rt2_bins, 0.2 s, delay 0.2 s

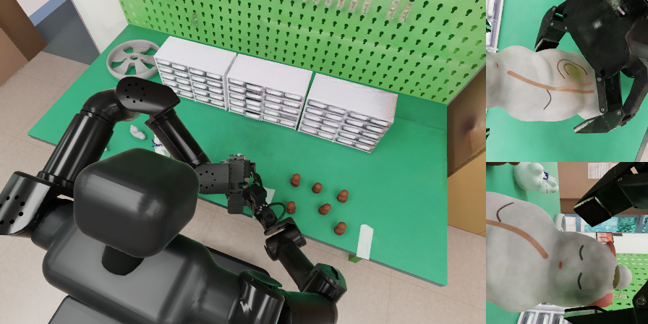R 422 2 85, 54 84 -2, 84 -54 1, 106. L 425 -11 180, 57 22 -79, -36 93 0, 81. Camera -16 -218 1040, 46 20 -87, 39 -92 0

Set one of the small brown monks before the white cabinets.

0 110 101 130 128 128 128 0 110 136 148 128 127 127 61
